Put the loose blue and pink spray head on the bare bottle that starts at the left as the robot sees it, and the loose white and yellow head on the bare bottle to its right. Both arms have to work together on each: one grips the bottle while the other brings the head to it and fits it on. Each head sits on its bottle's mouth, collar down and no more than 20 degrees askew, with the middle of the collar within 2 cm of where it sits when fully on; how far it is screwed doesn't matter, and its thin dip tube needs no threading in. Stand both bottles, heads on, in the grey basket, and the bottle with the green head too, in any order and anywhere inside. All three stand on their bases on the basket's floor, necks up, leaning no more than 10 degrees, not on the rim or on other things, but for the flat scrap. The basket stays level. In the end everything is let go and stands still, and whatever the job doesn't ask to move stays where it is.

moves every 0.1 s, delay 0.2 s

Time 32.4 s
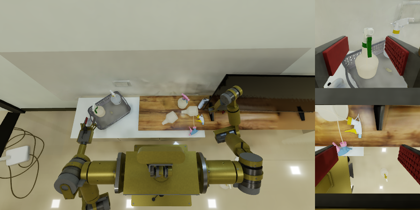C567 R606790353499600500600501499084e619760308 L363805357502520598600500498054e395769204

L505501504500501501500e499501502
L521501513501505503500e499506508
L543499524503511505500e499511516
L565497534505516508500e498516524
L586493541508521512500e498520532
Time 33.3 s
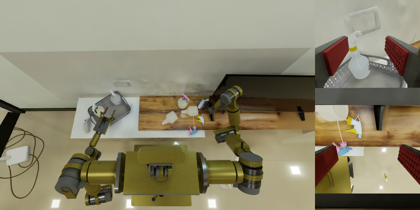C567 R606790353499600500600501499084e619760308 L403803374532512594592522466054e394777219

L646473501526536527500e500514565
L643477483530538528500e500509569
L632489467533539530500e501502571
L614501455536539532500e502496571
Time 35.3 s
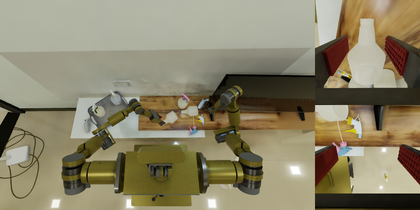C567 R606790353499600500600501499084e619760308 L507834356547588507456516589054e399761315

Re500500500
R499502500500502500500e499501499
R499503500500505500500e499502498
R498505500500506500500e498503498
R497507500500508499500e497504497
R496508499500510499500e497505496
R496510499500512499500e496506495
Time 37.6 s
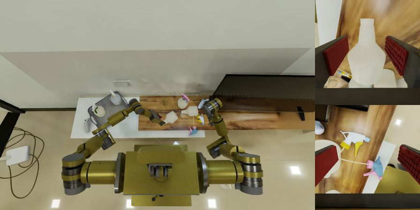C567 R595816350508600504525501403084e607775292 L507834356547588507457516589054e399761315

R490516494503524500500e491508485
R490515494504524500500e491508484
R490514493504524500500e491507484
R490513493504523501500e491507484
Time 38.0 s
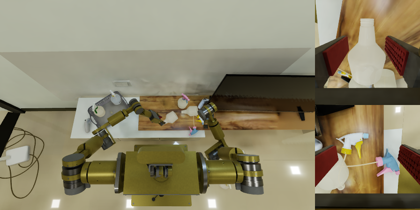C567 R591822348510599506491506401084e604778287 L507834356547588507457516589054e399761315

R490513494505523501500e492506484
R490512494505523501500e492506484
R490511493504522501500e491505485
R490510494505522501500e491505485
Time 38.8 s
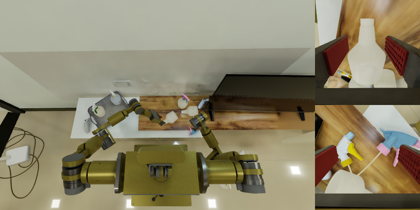C567 R583832344514598513425519437084e596784273 L507834356547588507457516589054e399761315

R491506494504517502500e493502488
R492505496504516502500e494502489
R493504496504514502500e494502489
R493504496504513503500e495502489
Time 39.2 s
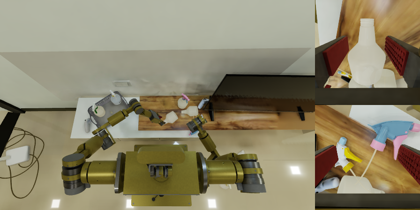C567 R579835342516597516410521462084e593785268 L507834356547588507457516589054e399761315

R493503496503512502500e496501491
R494503496503511502500e496501493
R495502497503509502500e496501493
R496502497502507501500e496500494
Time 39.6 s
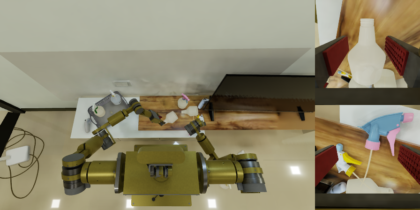C567 R576836340516597519404519482084e590785264 L507834356547588507457516589054e399761315

R496502498501506501500e497500497
R498501499501504501500e498500498
Re499500498
Re500500499
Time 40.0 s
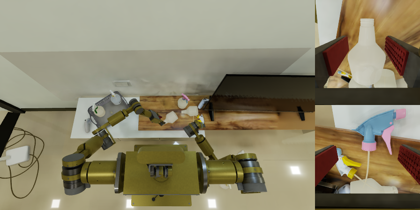C567 R575837340516597520402518493084e589785262 L507834356547588507457516589054e399761315

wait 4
R499500500500501500460 L503504501
R499500500500501500460 L505507501
R500503502500500500467e514501508 L506508501500501500500
R500506505500500500487e517500511 L506508501
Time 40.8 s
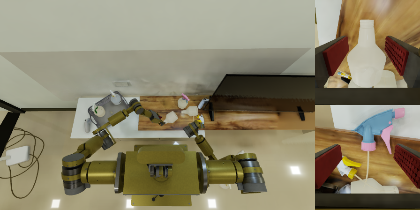C567 R574837340516597520402518494066e589785261 L507835356546589507457516589054e400761315

R503507507500500499505 L505508501
R502508505500501500505 L505508501
R501508504 L506508501
R502508503e513500508 L506508501500501500500
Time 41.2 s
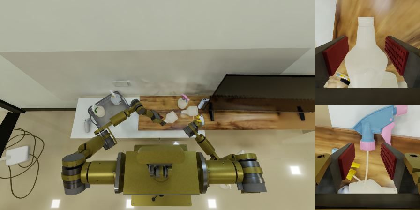C567 R574840341516597520402518494040e594786264 L510838357546589507457516589054e403761315

R502509502e515500508 L505508500
R503509503 L505508501
R502509502 L505509501
R502509502 L505509500
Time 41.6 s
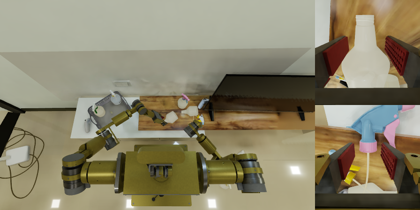C567 R575843343516597520402517495041e598786265 L512842358546589506458515590054e406761315

R502509502e508499504 L505509500
R502509502e509499505 L505508500
R501506500500501499496 L503506500
R500505497 L503504500
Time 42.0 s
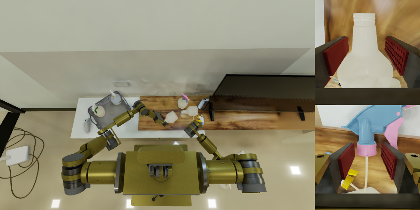C567 R575847343516597520402517495041e599786265 L514846358546589506458515590054e408761314

R499503498500500500460 L501502500500500500460
R500501499500500500462 L500501500500500500460
R500500500500500500471 L500500500500500500460
R500500500500500500471 L500500500500500500465
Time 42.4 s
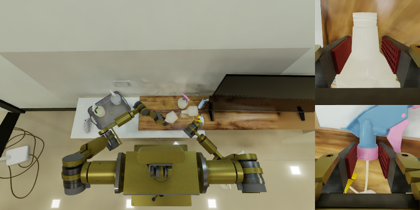C567 R575849343516597520402518495030e600786265 L515847358546589506458516589040e410761314

R500500500500500500471 L500500500500500500465
L500500500500500500465
R500495500
R500490500
R499489501
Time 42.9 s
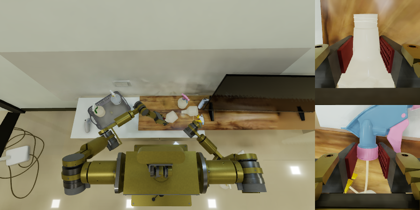C567 R575849343516597520402518495030e600786266 L515847358546588506458516589036e410762314

R499489501e503499508
R500489500e504498508
R500489501
R500489501
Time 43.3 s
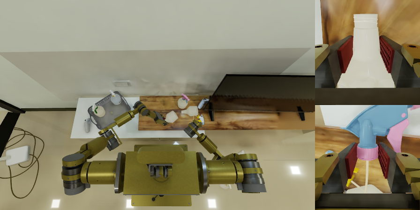C567 R575844343516597520402517495030e600785267 L515847358546588506458516589036e410762314

R500489501
R500489500
R499488500
R499489501
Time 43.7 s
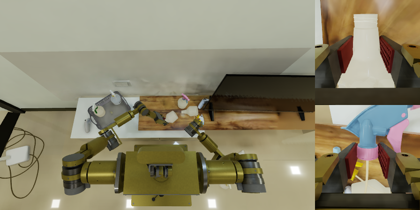C567 R576840343517597520402518495030e601785269 L515847358546588506458516589036e410762314

R499489501
R500489500
R500489501e503498509
R500489501e503498510
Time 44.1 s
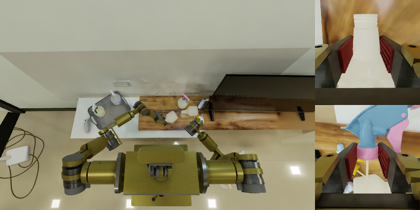C567 R576835343517597520402518495030e599784271 L515847358546588506458516589036e410762314

R501489501
R499494501
R499493500 L500496500
R500490500 L500491500
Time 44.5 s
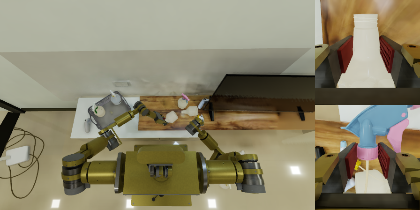C567 R576830343517597520402518495030e600784274 L515847358546588506458516589036e410761314

R500488501 L500490501
R500489501 L500490500
R499489501 L500490500
R499489500 L500490501
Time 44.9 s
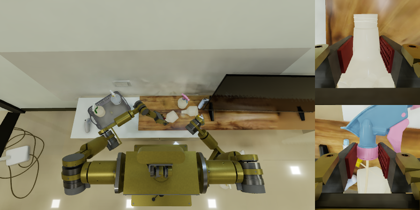C567 R576827343517597520402518496030e599783276 L516845358546588506458516589036e410761314

R500488500 L500490500
R500489501 L500490500
R499494501 L500494500
hold
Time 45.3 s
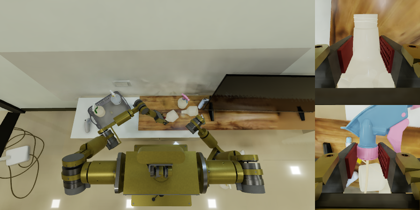C567 R576822343517597520402518496030e597782278 L516840358546588506458516589036e409760315

Re504499503
Re504499503
hold
hold
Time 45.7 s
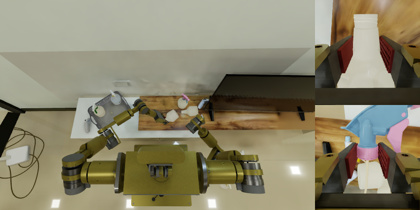C567 R575821343516597520402517495030e597782279 L516839358546588506458516590036e409760316

hold
L504499497498499498490e499502498
L514495486493494493490e498508492
L526488474486488486490e496516484
L535480466479482481490e495523475
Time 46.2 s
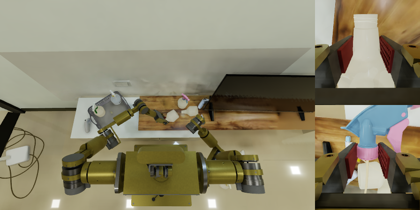C567 R575821343516597520402517495030e597782280 L516838357547588505458517589036e409760316

L538470465472477477490e495527468
L536460469466473473490e494530459
L528451482461470472490e494530453
L514448497457468471490e494528447
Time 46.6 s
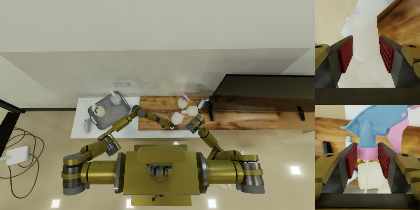C567 R575821343516597520402517495030e597782280 L532826342573568495447562557036e406771303

L496450512453465470490e493526440
L475458526452465471490e492522437
L456470534453466471490e493516434
L439483538454467471490e494511434
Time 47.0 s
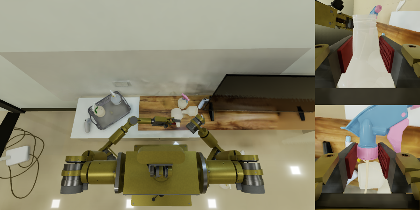C567 R575821343516597520402517495030e597782280 L536803344596528507475594476036e403782280

L426496537457469472490e494505437
L418508531461471474490e494500441
L415517524466473477490e495496445
L423521514471477480490e496494453
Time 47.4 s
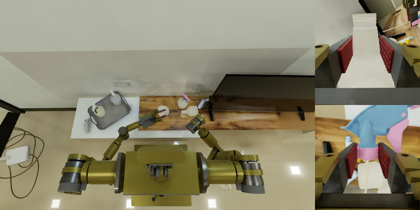C567 R575821343516597520402517495030e597782280 L509795362589504545536554424036e399786254

L435519508478482484490e496493464
L451516502485487489490e498494473
L471510500491492494490e499496484
L491504499497497498490e499498494
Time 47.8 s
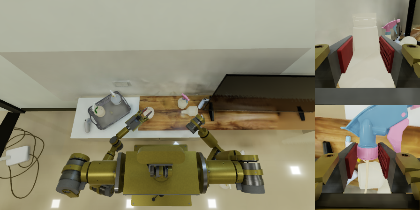C567 R575821343516597520402517495030e597782280 L478802369572505569569508428036e397784236

hold
hold
hold
hold
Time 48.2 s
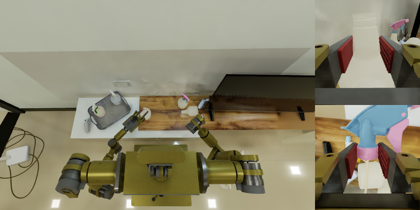C567 R575821343516597520402517495030e597782280 L472804369568506573573501432036e397783232

R497500501500501501490e500500501
R490503503500501504490e499499502
R480507505499502507490e499499502
R469510506499504510490e498498504
R459510507498505513490e498498505
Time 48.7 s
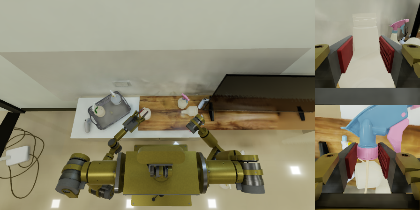C567 R572821344512597520401513496030e597782280 L472804369568506573573501432036e397783232

R450510506496506516490e497497506
R441509504495508520490e497497506
R434505501493510522490e497497506
R428499499490512524490e496496508
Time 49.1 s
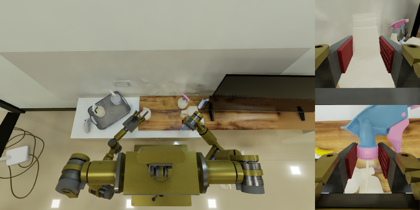C567 R555826347495599516400495503030e596781282 L472804369568507573573501432036e397783232

R425491498487514526490e496496508
R424482497484516527490e496496508
R424473497481517528490e496496508
R429464499478518528490e496495508
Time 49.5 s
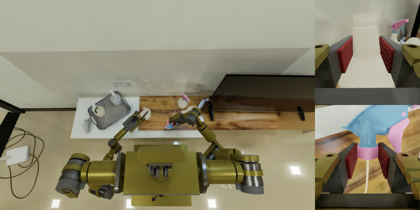C567 R519824347456590505415457530030e595779286 L472804369568507573573502432036e397783232

R434454504476519528490e496495508
R442448509474519526490e496495508
R450443514472518526490e496495508
R460441518473516525490e496495507
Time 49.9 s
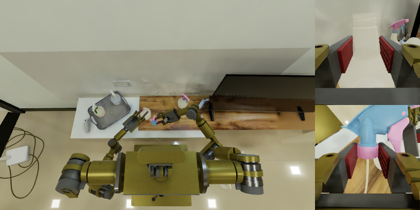C567 R491810348426567498447443563030e593777289 L472804369568507573573502432036e397783232

R469442523473515523490e496496506
R477446526474514521490e496496506
R486452526476511518490e497496505
R492459526479509516490e497496505
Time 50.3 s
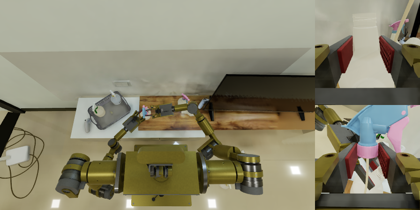C567 R471781357404528501491468594030e592775292 L472804369568507573573502432036e397783232

R496468523483508513490e498497503
R498479517488505509490e499498502
R499489510494502505490e499498502
R500495504e500499501
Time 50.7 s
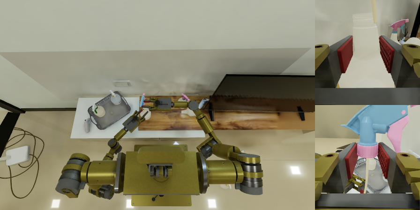C567 R468765367401507509509497600030e591774294 L472804369568507573573502432036e397783232

hold
hold
hold
hold
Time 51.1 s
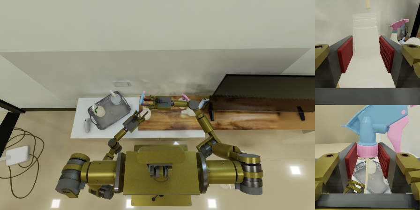C567 R468763369401504510510501599030e590774294 L472804369568507573573502432036e397783232

R500517501500500499490e500501498
R500555501499500497490e498503494
R502578497497500496490e497504491
R503564495497501497490e498504492
R501528497e499502497
R500505499
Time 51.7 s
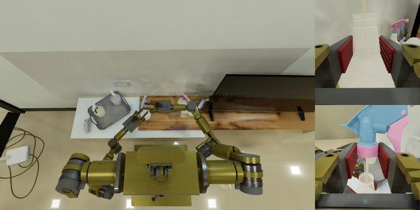C567 R469786369401508510510502599030e590774293 L472804369568507573573502432036e397783232

hold
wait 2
R500502501
R500503503
R500504502e509496509
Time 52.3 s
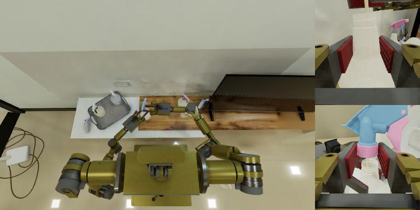C567 R469790368401509510511503599030e590775292 L472804369568507573573502432036e397783232

R500504501e512497510
R501504500
R501504500
R500504499
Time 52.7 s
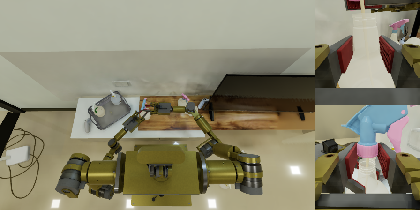C567 R468791369401508511511503599030e592774294 L472804369568507573573502432036e397783232

R500503499e508497507
R500503500e510496509
R501504500
R501503500
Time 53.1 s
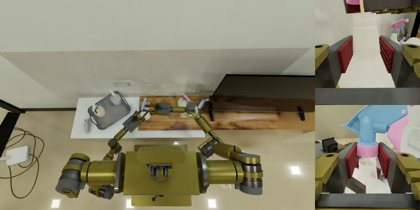C567 R468792369401508511511503599030e594774295 L472804369568507573573502432036e397783232

R500503500
R500503500
Re506497506
R500501500e508496507
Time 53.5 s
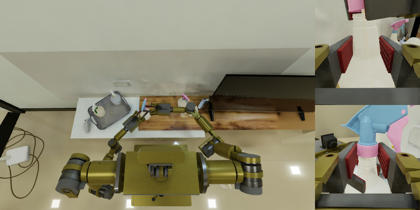C567 R469793369401508511511503599030e595773296 L472804369568507573573502432036e397783232

R501503499
R500503500
R500503500
hold
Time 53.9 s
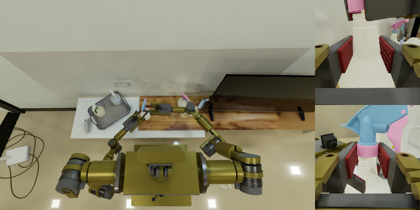C567 R468794369401508511511503599030e597772297 L472804369568507573573502432036e397783232

R500502500e504497506
Re505496506
R501502500
hold
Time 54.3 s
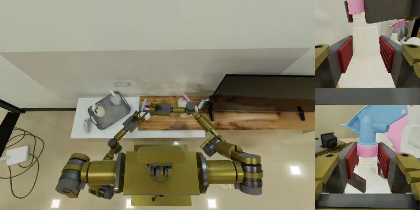C567 R468794369401508511511503599030e597772298 L472804370568507573573501432036e397783232

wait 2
R500501500
R500502500
R500502500
hold
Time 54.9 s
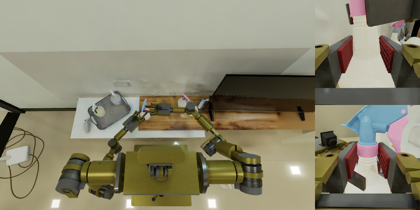C567 R468795369401508511511503599030e598772299 L472805370568507573573501432036e397783232

hold
Re503497504
Re503497504
hold
